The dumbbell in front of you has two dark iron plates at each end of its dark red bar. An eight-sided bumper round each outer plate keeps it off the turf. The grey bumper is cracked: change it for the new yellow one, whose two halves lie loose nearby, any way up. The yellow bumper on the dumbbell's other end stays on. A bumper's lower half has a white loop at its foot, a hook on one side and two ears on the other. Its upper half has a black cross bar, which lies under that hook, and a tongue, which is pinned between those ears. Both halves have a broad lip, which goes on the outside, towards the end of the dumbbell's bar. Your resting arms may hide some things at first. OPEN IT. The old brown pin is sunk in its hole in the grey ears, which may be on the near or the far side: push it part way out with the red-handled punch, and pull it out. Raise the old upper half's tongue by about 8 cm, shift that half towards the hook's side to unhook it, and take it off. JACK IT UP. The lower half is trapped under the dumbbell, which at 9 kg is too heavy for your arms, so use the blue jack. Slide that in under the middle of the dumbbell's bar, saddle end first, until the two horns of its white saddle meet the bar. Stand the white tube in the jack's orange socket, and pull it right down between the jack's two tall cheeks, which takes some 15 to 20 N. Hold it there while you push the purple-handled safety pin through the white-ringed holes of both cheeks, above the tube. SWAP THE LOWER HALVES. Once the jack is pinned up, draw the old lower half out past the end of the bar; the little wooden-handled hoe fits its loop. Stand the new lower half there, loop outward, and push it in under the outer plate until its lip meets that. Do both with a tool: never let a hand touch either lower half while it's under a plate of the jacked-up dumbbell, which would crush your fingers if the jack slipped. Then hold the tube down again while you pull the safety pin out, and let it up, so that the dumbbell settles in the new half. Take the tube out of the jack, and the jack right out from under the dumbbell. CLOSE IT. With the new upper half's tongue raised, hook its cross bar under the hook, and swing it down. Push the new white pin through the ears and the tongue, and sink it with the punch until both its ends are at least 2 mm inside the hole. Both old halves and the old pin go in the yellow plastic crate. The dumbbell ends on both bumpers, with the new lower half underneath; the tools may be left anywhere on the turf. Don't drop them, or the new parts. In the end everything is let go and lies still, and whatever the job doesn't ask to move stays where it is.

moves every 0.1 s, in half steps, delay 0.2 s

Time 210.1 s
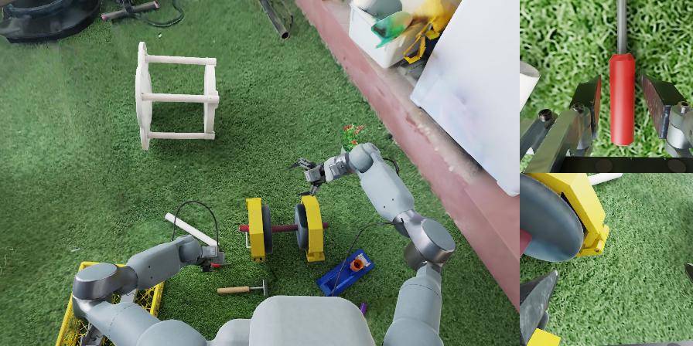C564 R521794382423563500467459585100e603721300 L447863319521598502507501400034e390721274

L496504497
L496504497
L496504497
L496504497
L495502498
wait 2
L495486498
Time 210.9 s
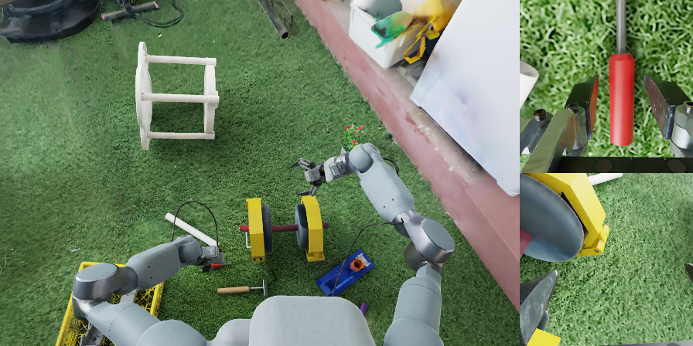C564 R521794382423563500467460585100e603721300 L447863319521598502507501400037e390721274

L493470499
L492438502
L495412503
L498404505
L509408504
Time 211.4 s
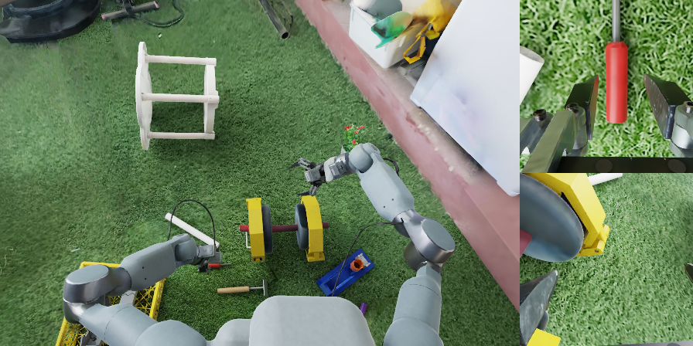C564 R521794382423563500467460585100e603721300 L444855318520598501507500400037e386716271

L513434503
L510456502
L504480500
L503492501
